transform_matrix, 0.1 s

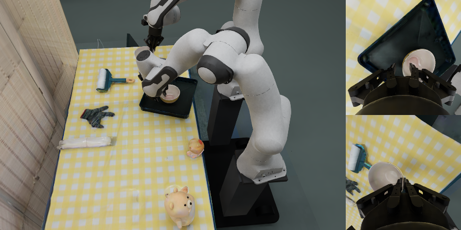R 433 -474 144, 19 12 -97, -83 -51 -22, 5. L 405 -177 59, -20 -11 -97, -83 -51 23, 42. Camera 417 801 1142, -5 -61 -79, -100 8 0
right matrix: 0.522 -0.831 0.192 0.433 -0.853 -0.509 0.116 -0.474 0.001 -0.225 -0.974 0.144; gripper: 0.005
left matrix: 0.527 -0.826 -0.201 0.405 -0.850 -0.514 -0.115 -0.177 -0.008 0.232 -0.973 0.059; gripper: 0.042

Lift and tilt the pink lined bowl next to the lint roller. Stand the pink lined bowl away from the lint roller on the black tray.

right matrix: 0.522 -0.831 0.193 0.433 -0.853 -0.509 0.117 -0.474 0.001 -0.225 -0.974 0.144; gripper: 0.000
left matrix: 0.524 -0.830 -0.191 0.406 -0.852 -0.510 -0.121 -0.176 0.003 0.226 -0.974 0.056
